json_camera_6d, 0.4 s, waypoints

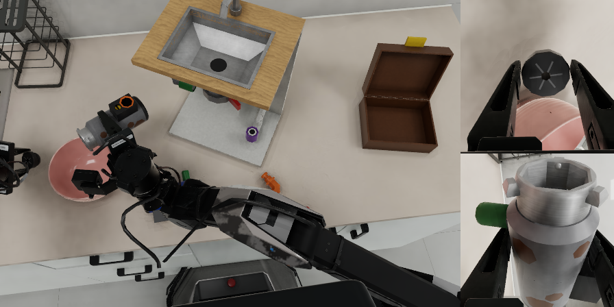R -238 -54 686, -60 -70 39, 6 -53 -85, 56. L -445 16 760, 11 -17 98, 15 -97 -18, 38. Camera 763, 0 -42 -91
{"right": {"position": [-0.238, -0.054, 0.686], "rotation": [-0.796, 0.487, -0.359, 0.061, -0.526, -0.848], "gripper": 0.056}, "left": {"position": [-0.445, 0.016, 0.760], "rotation": [-0.984, -0.162, 0.078, 0.145, -0.973, -0.182], "gripper": 0.038}}

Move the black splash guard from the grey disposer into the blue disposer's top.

{"right": {"position": [-0.252, -0.060, 0.676], "rotation": [-0.677, 0.736, 0.004, -0.264, -0.238, -0.935], "gripper": 0.045}, "left": {"position": [-0.445, 0.015, 0.759], "rotation": [-0.984, -0.163, 0.075, 0.147, -0.971, -0.186], "gripper": 0.027}}
